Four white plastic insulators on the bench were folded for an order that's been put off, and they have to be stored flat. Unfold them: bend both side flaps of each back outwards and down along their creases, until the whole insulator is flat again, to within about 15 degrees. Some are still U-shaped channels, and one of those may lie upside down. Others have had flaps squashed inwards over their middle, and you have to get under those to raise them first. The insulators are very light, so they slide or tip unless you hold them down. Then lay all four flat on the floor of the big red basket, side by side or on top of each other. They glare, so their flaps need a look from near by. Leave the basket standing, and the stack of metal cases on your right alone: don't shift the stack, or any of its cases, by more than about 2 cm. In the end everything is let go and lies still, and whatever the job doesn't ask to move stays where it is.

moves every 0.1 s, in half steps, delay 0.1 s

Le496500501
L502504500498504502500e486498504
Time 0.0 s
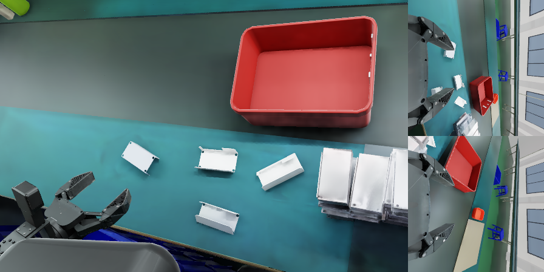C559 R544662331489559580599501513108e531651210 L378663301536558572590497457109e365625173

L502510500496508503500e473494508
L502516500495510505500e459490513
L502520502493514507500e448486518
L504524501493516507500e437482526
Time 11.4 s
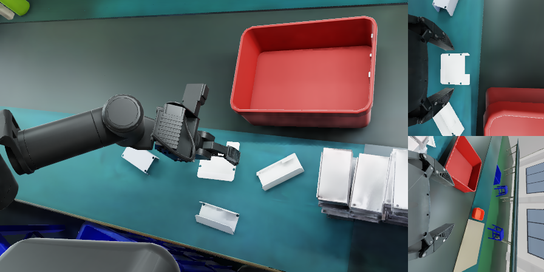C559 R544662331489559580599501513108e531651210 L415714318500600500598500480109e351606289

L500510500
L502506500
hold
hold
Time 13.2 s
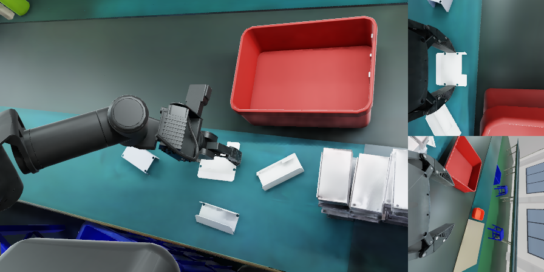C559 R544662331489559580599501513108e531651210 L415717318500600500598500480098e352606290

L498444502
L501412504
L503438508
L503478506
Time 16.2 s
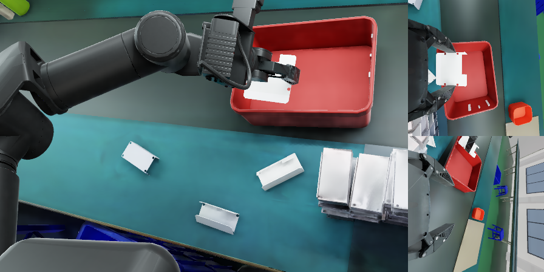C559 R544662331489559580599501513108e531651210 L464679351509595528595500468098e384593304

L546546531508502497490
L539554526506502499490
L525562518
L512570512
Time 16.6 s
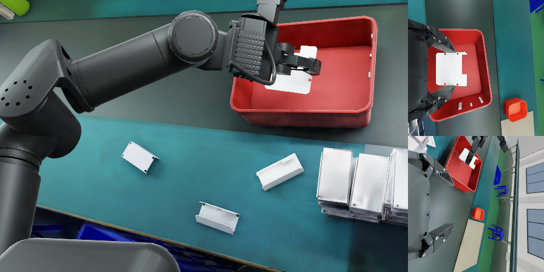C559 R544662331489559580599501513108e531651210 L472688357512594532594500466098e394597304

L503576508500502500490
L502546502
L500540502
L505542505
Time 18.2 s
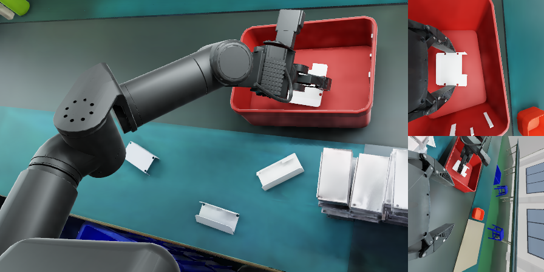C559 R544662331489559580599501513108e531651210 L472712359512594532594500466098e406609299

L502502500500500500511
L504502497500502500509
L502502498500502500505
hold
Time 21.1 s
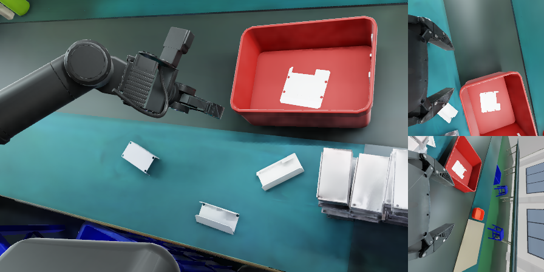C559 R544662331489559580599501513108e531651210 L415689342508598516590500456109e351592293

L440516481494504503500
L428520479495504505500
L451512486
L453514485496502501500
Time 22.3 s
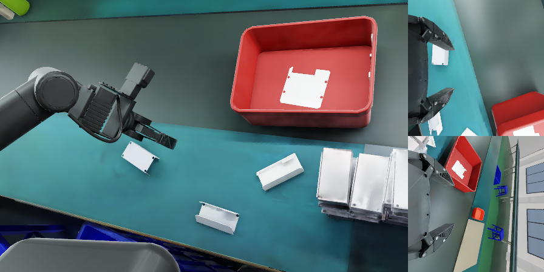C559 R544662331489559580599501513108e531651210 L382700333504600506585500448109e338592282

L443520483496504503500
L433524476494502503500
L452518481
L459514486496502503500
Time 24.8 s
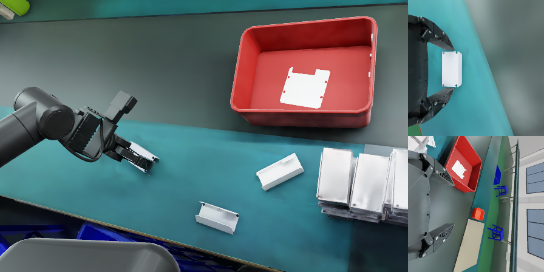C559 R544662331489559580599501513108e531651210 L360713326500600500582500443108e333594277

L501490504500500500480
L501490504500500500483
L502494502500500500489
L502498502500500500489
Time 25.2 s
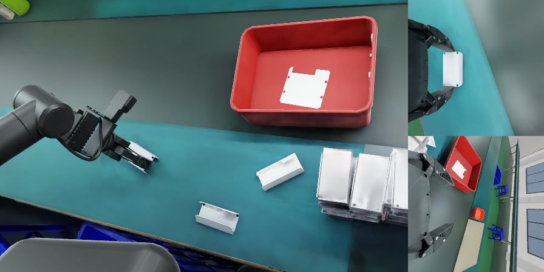C559 R544662331489559580599501513108e531651210 L359712326500600499582500443099e333594277

L505496505507500495488
L508496511515500492490
L508498513518500489490
L512500514518500487490
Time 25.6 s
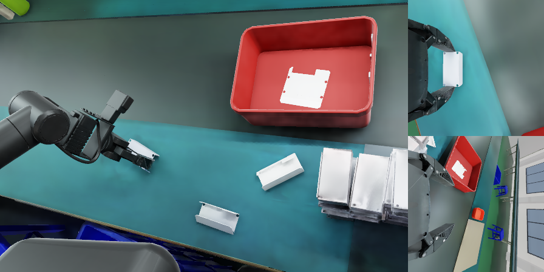C559 R544662331489559580599501513108e531651210 L360712328504600507582501443099e330593273

L515500516520500485490
L515502518522500484490
L512508512523500482490
L509512507525500482490
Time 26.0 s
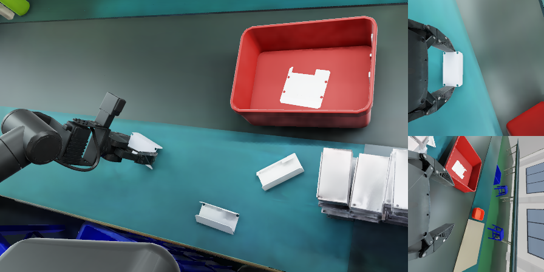C559 R544662331489559580599501513108e531651210 L364712334517595526582501443099e326594266

L498514490502498498490
L490514477478498514490
L493502493473502519490
L491500491471502521490
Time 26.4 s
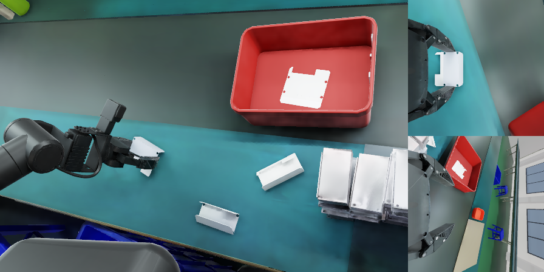C559 R544662331489559580599501513108e531651210 L363714330512598517582500443099e328594268

L488504488471500521490
L488504490471500521490
L489504494471500523490
L493506495471500521490
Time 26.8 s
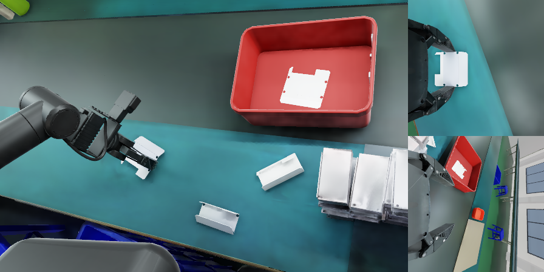C559 R544662331489559580599501513108e531651210 L360716326496600494582500443099e337596280

L498504500483500511490
L497500505
L496484503508498497490
L501468504513498492490
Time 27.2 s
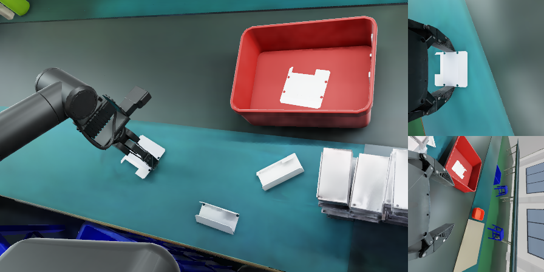C559 R544662331489559580599501513108e531651210 L360716326492599489582500443099e342596285

L503448506516500487490
L508434509520500487490
L503456508515500492490
L505484503506500497490
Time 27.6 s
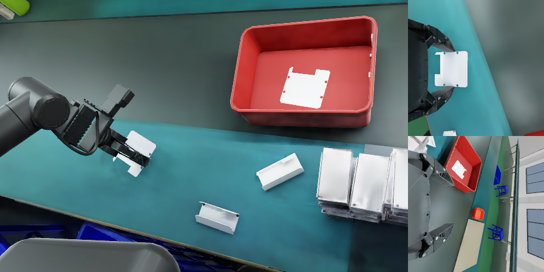C559 R544662331489559580599501513108e531651210 L360707327499600499583500444099e334592278

L502496502
hold
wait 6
L521492507502498498490
L540484512
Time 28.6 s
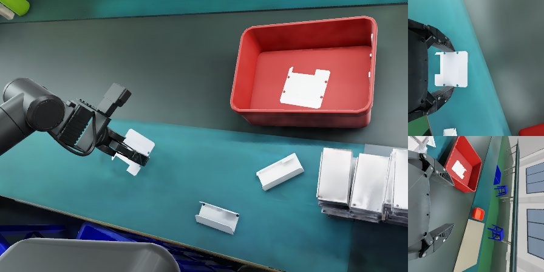C559 R544662331489559580599501513108e531651210 L361705327500600500583500445099e333591277

L558476519504498497490
L566474522506496497490
L568472521506496497490
L543484513
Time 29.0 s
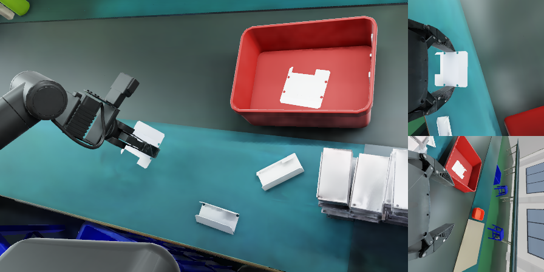C559 R544662331489559580599501513108e531651210 L372700330501600503585500447099e335591279

L541484516504500497490
L553478516504496497490
L571472523505496495490
L541484516
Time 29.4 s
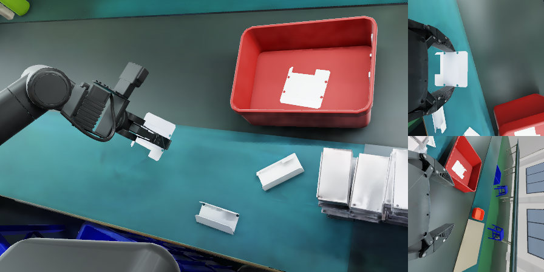C559 R544662331489559580599501513108e531651210 L384695333504600506586500449099e338590283

L539484516504498499490
L553478518506496499490
L570474521505496495490
L541484514
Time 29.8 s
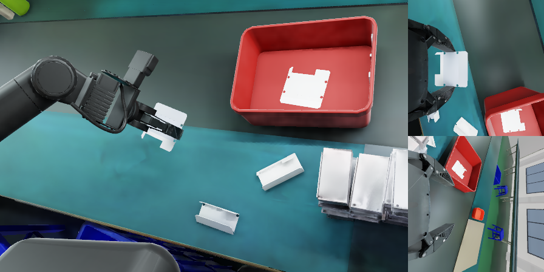C559 R544662331489559580599501513108e531651210 L394691336505600509587500451099e342590286

L541484516504498499490
L554478520506496499490
L570474519506498497490
L540484512
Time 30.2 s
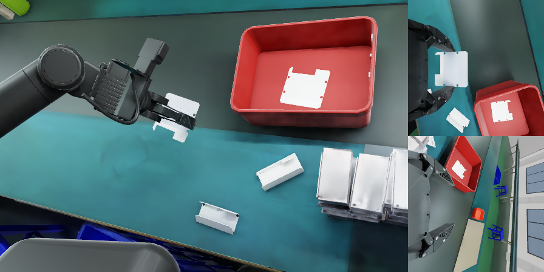C559 R544662331489559580599501513108e531651210 L404687339506599512588500453099e346589290

L543488513504498497490
L555484517506496497490
L572480519506496497490
L543488513
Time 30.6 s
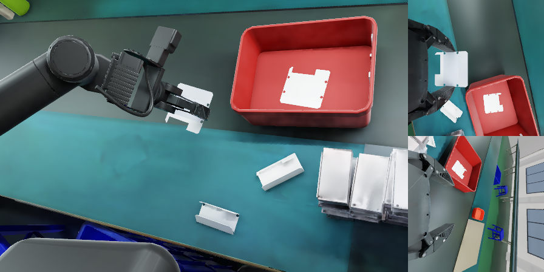C559 R544662331489559580599501513108e531651210 L415684342507599515590500455099e350589293

L543492513504498497490
L555490517506496497490
L574488517506498497490
L544496511e529492516
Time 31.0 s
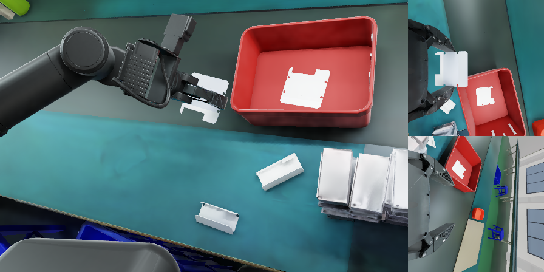C559 R544662331489559580599501513108e531651210 L426681345509598519590500457099e356589296

L544498511504498497490e531492515
L555496517506496499490
L572494517506498499490
L544498511
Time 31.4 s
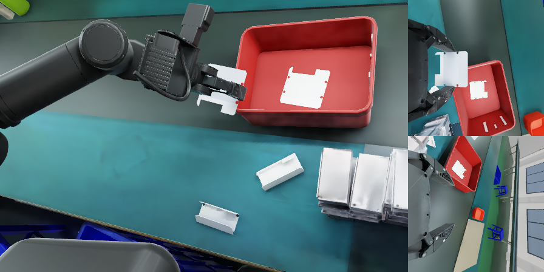C559 R544662331489559580599501513108e531651210 L437680348510597522591500459099e364588300

L544502509502498498490
L557504515504496497490
L573502515506498497490
L544502509
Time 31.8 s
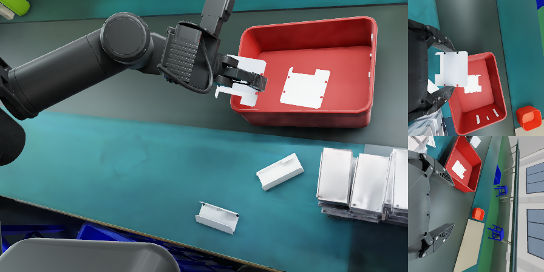C559 R544662331489559580599501513108e531651210 L448680351511596525592500460099e372590302

L544506509504498497490
L557508515506498497490
L573508513506500497490
L544506511
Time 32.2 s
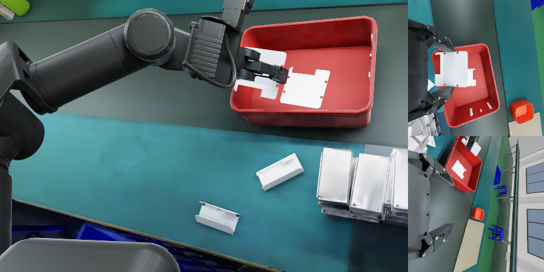C559 R544662331489559580599501513108e531651210 L459680354512595528592500461099e381591304

L538522510502498500490
L547538517504496499490
L558548511504496499490
L538560510
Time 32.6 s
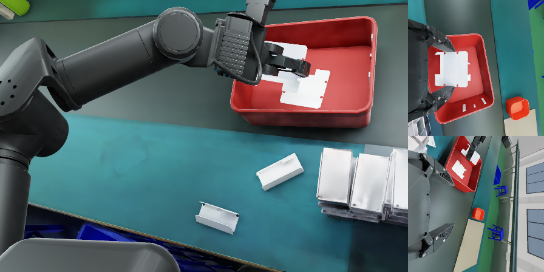C559 R544662331489559580599501513108e531651210 L469686357512594531593500463099e391595304

L522570509
L511576508500496500490
L507548505
L502544502
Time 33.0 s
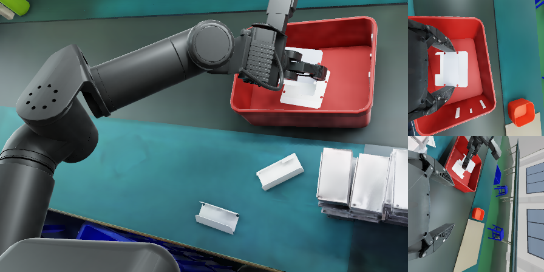C559 R544662331489559580599501513108e531651210 L472697358512594532593500464099e399600303

L501544506
L500550500
L500540500
L500532500
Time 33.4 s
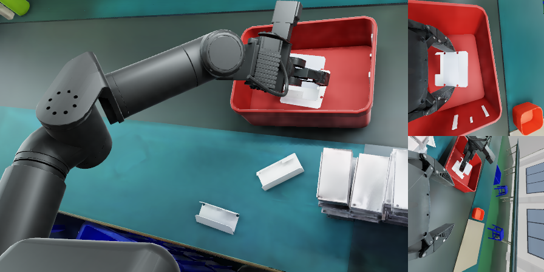C559 R544662331489559580599501513108e531651210 L473706359512594532593500464099e403605301

L500526500e511524490
L500522502e509524491
L504518497
L506514497
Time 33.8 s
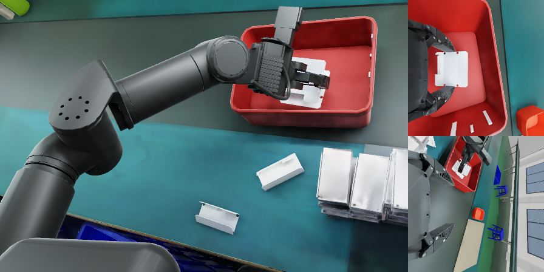C559 R544662331489559580599501513108e531651210 L472710360512594532594500465099e405608299

L502512498
L502514498
L500514498
L502512498
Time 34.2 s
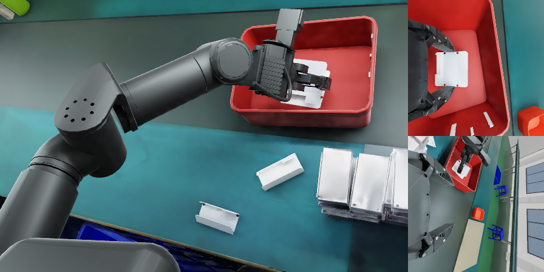C559 R544662331489559580599501513108e531651210 L473712359512594532593500465099e406609299

L500508500500498500514
L502504498500498500510
L502502498500500500509
L502502498500500500505
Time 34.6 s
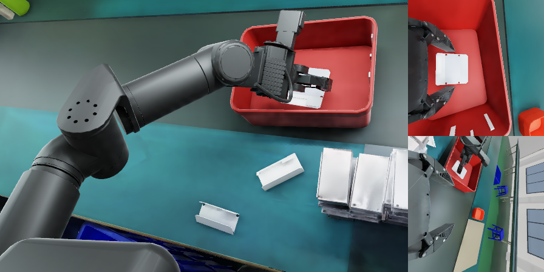C559 R544662331489559580599501513108e531651210 L472712360512594532594500465105e407610298

hold
hold
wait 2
L499476496500504500500
L499452494500510500500
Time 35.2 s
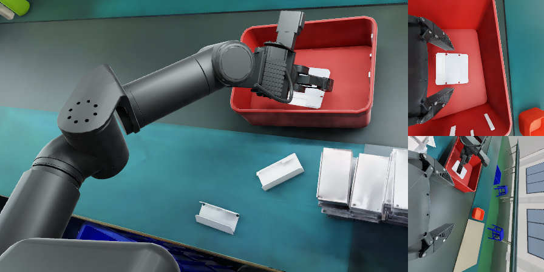C559 R544662331489559580599501513108e531651210 L473712358512594531593500464108e404608299

L495414495502516500490
L490388489500520500490
L476388474498526500482
L459396462498530500487
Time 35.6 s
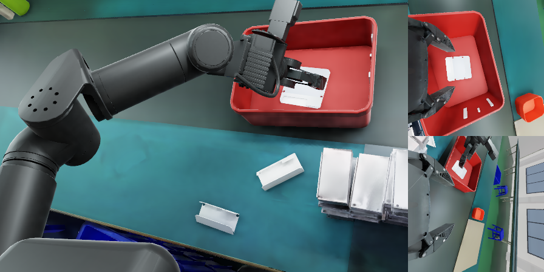C559 R544662331489559580599501513108e531651210 L471696355515595529588500453100e396601303

L450434455496526503483
L453460457496520503489
L452478451494520503493
L465484469496512503500
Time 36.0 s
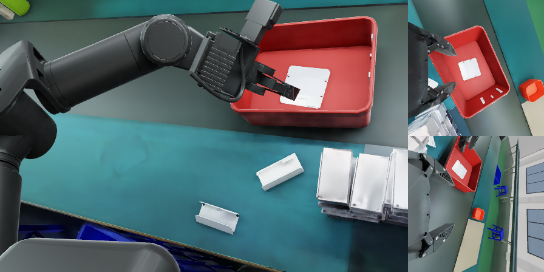C559 R544662331489559580599501513108e531651210 L461684345518596523578500438082e382592304

L463490471499512504492
L455494457497516505492
L444496452495516505493
L462496468496512503500
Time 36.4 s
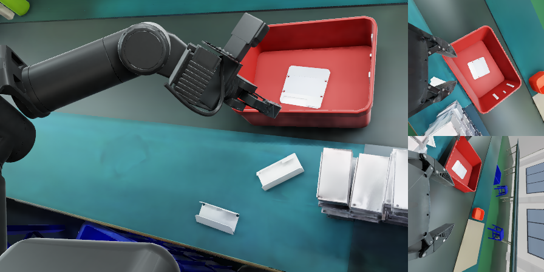C559 R544662331489559580599501513108e531651210 L452682336517597517570500429074e372590303

L462496468496514503491
L453498457497518505492
L444500454497520507494
L464500467497514505500
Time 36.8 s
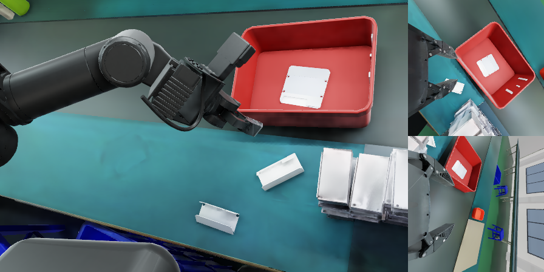C559 R544662331489559580599501513108e531651210 L444682329516598513563500422067e366588301

L464502467497516505492
L453506457497522505492
L446508452497524505494
L448510452497526507492
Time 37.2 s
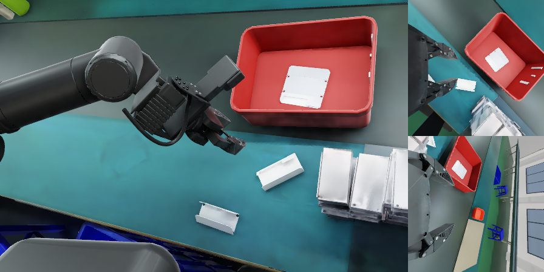C559 R544662331489559580599501513108e531651210 L434683319514599508549500413059e359588298

L450514451497528507494
L459512460497524505495
L459516458497526505493
L454520453497530507494
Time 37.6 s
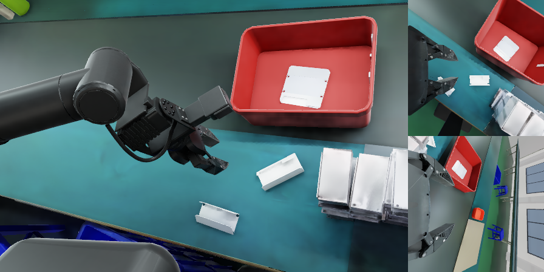C559 R544662331489559580599501513108e531651210 L425686311512599504531500405052e353588295

L463516461497522505500
L463518461499524504494
L455524457499532506495e478484487
L465520461497522505500e487482494
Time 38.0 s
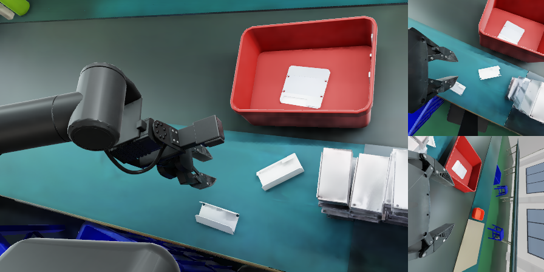C559 R544662331489559580599501513108e531651210 L417691302509600501510500401045e349588292

L464516467501522506494
L457522462501532506495
L466518463497522505500
L468516467499520504494
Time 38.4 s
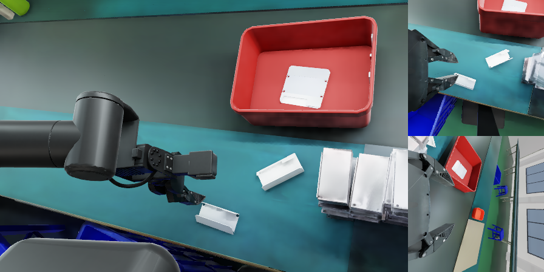C559 R544662331489559580599501513108e531651210 L411694296506600500494500400041e346586290

L467516471501524504494
L466518463499522504500
L478510479501512504500
L483508482501510504495e500488500
